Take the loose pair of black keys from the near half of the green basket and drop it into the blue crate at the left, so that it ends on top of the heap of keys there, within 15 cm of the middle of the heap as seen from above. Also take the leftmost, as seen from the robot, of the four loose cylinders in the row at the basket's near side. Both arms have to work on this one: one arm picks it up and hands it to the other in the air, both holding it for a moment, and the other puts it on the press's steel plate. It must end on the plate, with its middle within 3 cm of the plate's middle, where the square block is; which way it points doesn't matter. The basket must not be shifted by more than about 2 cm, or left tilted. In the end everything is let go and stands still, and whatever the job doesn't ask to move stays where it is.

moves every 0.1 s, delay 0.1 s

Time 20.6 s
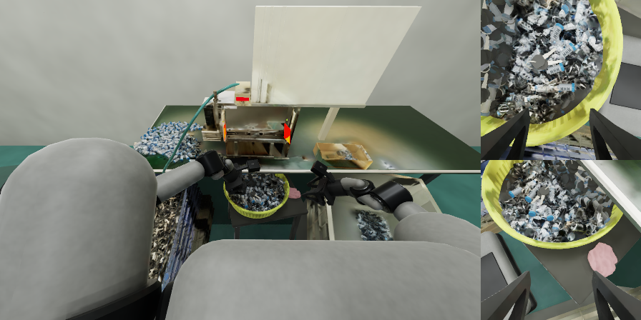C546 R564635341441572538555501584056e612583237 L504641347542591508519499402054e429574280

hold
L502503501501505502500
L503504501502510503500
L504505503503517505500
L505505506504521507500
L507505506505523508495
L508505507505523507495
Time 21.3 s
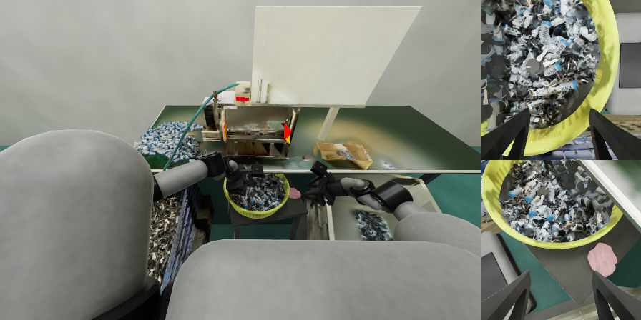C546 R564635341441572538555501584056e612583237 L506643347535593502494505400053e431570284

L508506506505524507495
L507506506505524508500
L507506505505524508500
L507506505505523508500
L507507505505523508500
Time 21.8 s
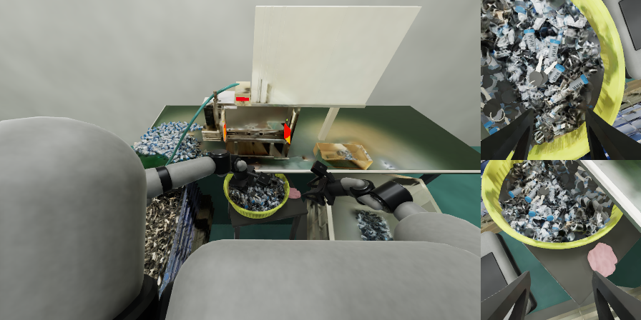C546 R564635341441572538555501584056e612583237 L509646349523597498452510413047e436566291

L508506505504524508500
L507506505504524508500
L507506506505524508500
L506507505505524508494
L506508504505523508494
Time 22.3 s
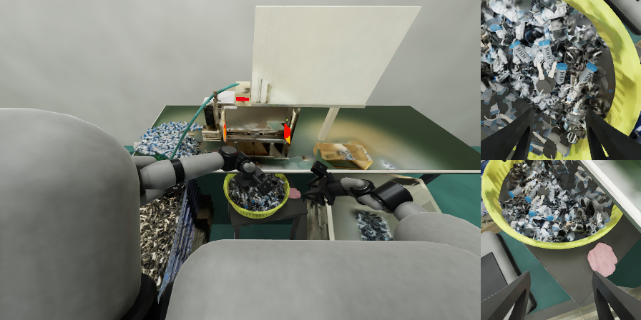C546 R564635340441572538555501584056e612583237 L513650351510599500419508442046e443564297

L505508505505523508495
L505508505505524508500
L506510507505521507500
L508513509504519506500
L507519509502511504500
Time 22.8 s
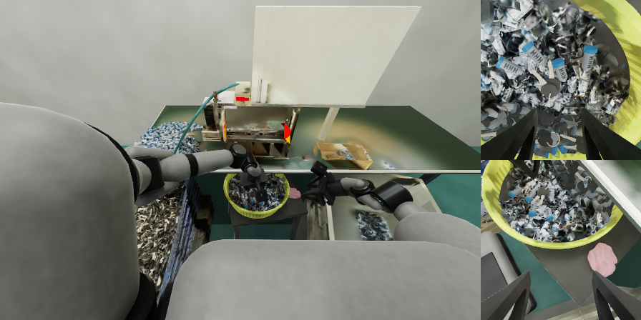C546 R564635340441572538555501584056e612583237 L514654354498600506403500478040e451563301

L505523509501503501500
L504515504
L502508499
L502502499
L502501500
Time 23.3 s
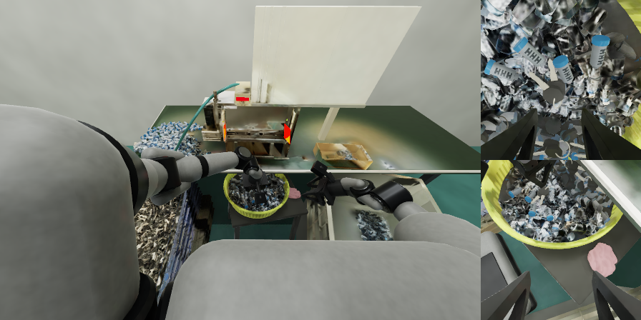C546 R564635340441572538555501584056e612583237 L515660357496600508401497483040e458566303

L501502500
hold
L502501500
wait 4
L501510501
L501519502
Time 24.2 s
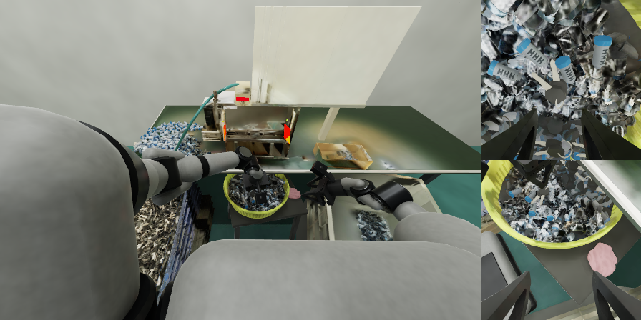C546 R564635340441572538555501584056e612583237 L516661357496600508401498484040e459566303

L500523501
L501521500
L502515500
L502512500
L500509500
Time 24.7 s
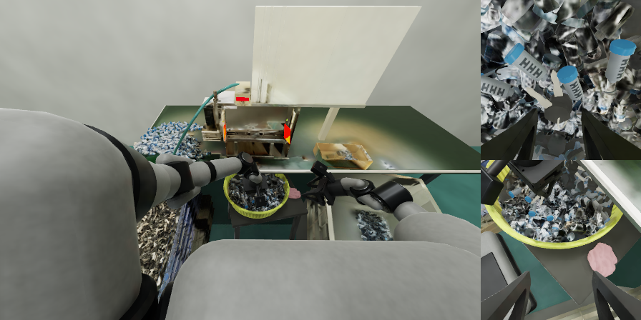C546 R564635340441572538555501584056e612583237 L516669358496600508401498484040e464570303

L499507500
L499505500
L499503500
L499502500500501500461
L499502500500501500461
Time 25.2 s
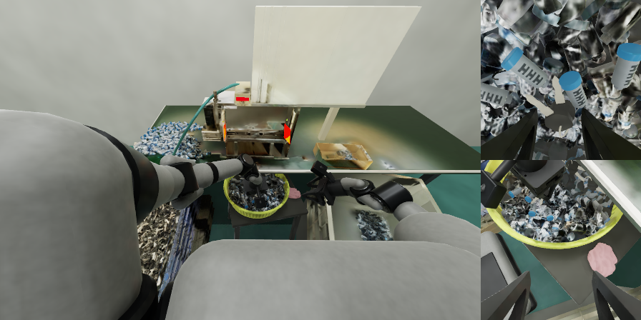C546 R564635340441572538555501584056e612583237 L517671358497600508401498485024e466571303

L498502500500500500476
L498501500500499500479
L499501500500499500479
L499502500500500500479
L499502500
L500501500
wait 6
L498489498499495499490
L497477495499491498490
L493461493499486497490
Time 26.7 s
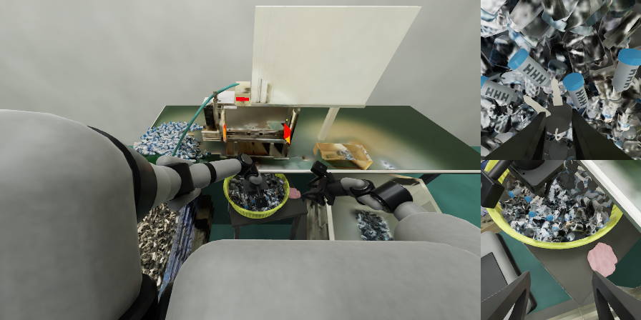C546 R564635340441572538555501584056e612583237 L517668357500600507402501480022e462570302

L489450493499482496490
L477451490498480496490
Re504495503 L468457487497478495490
R496503501500497499500e507492509 L453477482497477495490
R491505502500494499500 L444491479497478496490
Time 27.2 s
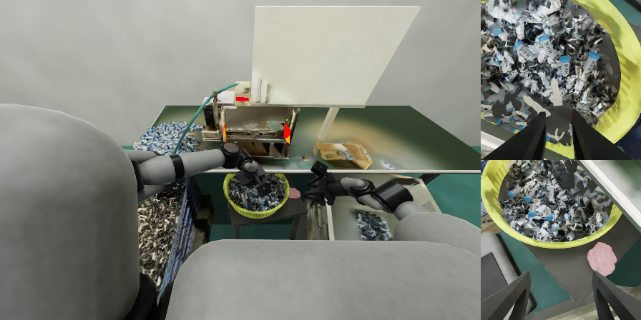C546 R563636340441572537554501584056e612582238 L511645352509599505416511448022e440561296

R487506505500490498500 L439501479497478495490
R486506508500488497500 L439507476496479494490
R481506508500485497500 L439508477497479494490
R480506511500485497500 L439506480498479495490
R477505511500484498495 L440505480497479495490
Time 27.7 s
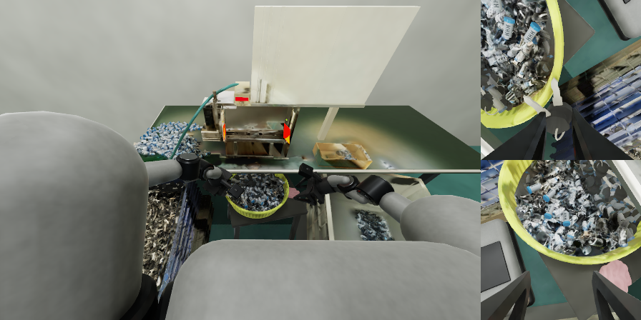C546 R554640341438575523535501594056e613579248 L482644342518598506443515419022e421550280

R476504512501484498495 L442506479497479494490
R476505512500484498500 L442506479497479494490
R475506510500484498500 L443506478497480494490
R475506511500484498500 L443508479498480494490
R474506510500484498500 L441511479497479494490
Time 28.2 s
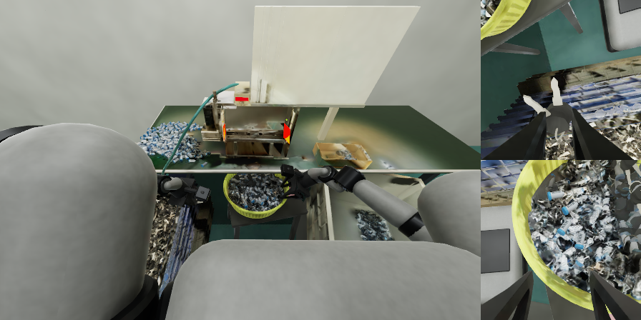C546 R541645345437578501503502600051e606582264 L451646332527595512483517403022e412539266

R474507510499484498500 L441515477497479494490
R473507509499483499500 L443517479497479494490
R473507509500483499495 L446521479497479493490
R473507509500484498495 L447523479498479493490
R473508507499484498500 L450527479497479493490
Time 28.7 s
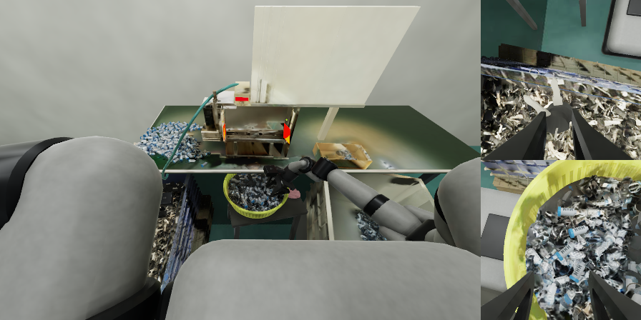C546 R530649348443580483477504597048e596585276 L424653324532593519519513403022e410538261

R473509506499483498500 L452531479497479493490
R474512503499485498500 L455534481498480493490
R474514501499487499500e472493525 L462538480497481492490
R477518497500492500500e478495518 L465539479496481491490
R480519498 L467538480497482491490
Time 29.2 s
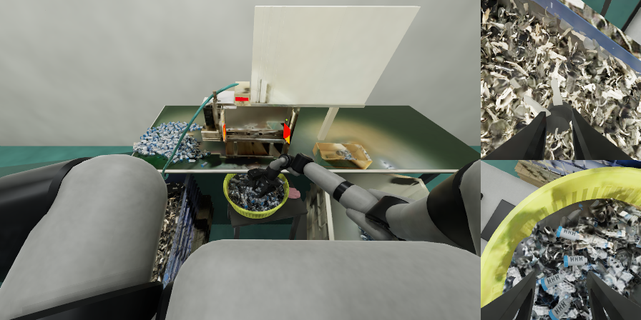C546 R518656349452581467453508588046e582584288 L397666316532590528555507417022e410550261

R486517497 L477531484498487493490
R490515494 L488525486498491494490
R495510496 L501515494499496495490
R498506498 L505507499
R499503499 L506503500
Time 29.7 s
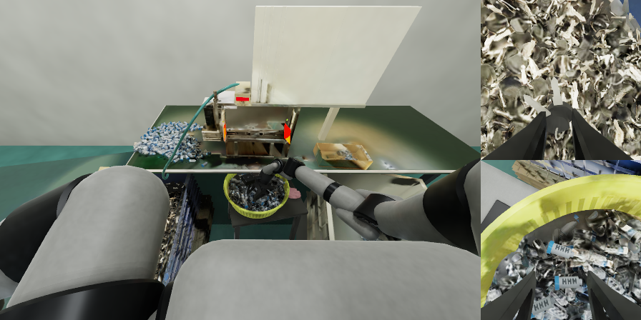C546 R512661348452582468452507588046e577585290 L385677310533589532570500429022e413565260

R500502500 L506502501
R500502500 L505502501
R500502499 L505502500
R500502499 L504502501
R500502499 L502502500
L502502500
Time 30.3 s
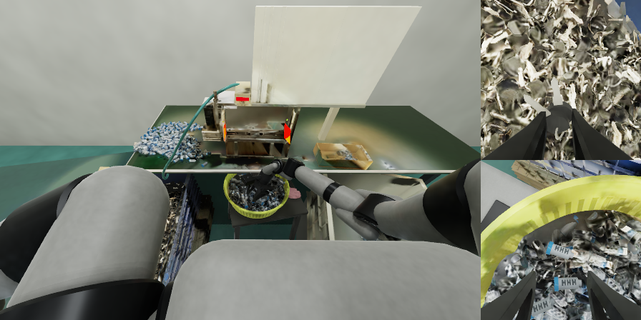C546 R512661348452582468452506588046e577585290 L386677310534589532570499428022e414566260

hold
hold
R494507496 L500501500500500500521
R489512493 L500501500500500500521
R489516490 L500501499500500501519
R489515491499500500500
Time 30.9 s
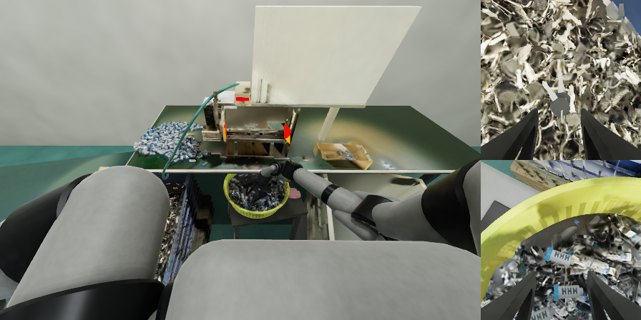C546 R510664346452582468452506588046e576586290 L386677311534588532570499428040e413565260

R494514496 L498491499
R496514498 L494481498
R498509500 L490468495
R499503501 L487458498
R500502501 L487462499
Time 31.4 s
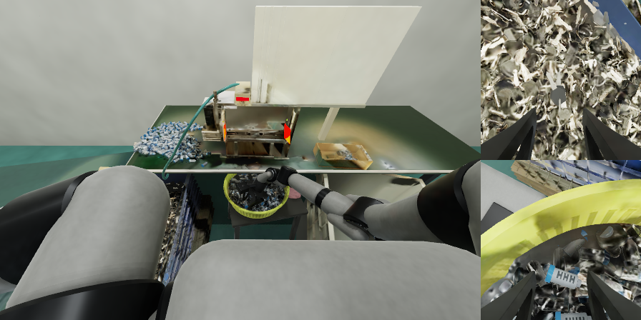C546 R507669344452581467451507587046e573588290 L387667308536588531569497428042e411556259

R501502501 L488471500
R501502501 L495486499
R501502501 L499496500
R501502501
hold
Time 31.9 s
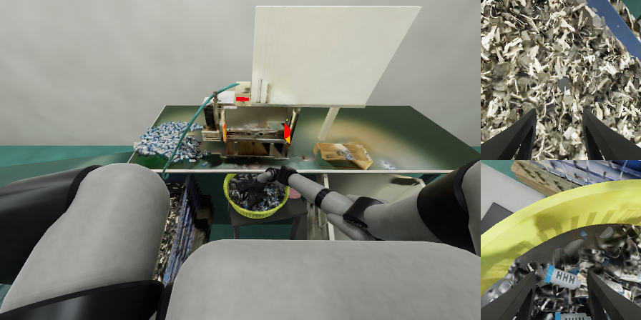C546 R507669344452581467452507587046e572588290 L384659307534589531569499428042e409547258

hold
hold
hold
hold
hold
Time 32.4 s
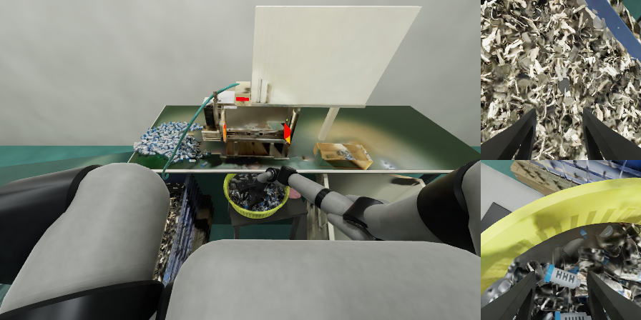C546 R507669344452581467452507587046e572588290 L384659308534589532570499428042e409546258

hold
R500503501
R500505502
R500504501
R500502500
R500502499500500499460
R500502499500500499460
